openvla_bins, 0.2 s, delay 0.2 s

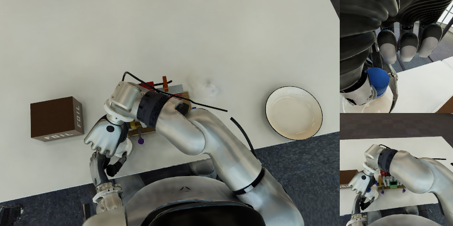R -148 72 576, -17 17 97, 45 -86 22, 29, tips -6 -70 137, -7 -113 137, 3 -76 82, 19 -75 79, 34 -83 75. L -155 103 649, 49 -50 72, -75 -65 6, 57, tips -14 65 135, -15 134 131, 1 81 78, 15 83 79, 31 83 74. Camera 718, 0 -28 -96

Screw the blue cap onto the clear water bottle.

128 129 128 128 139 165 46 128 128 128 128 128 128 128 128 128 128 128 128 128 128 128 125 129 128 128 137 163 208 127 126 128 127 131 127 128 128 128 128 128 128 128 128 128
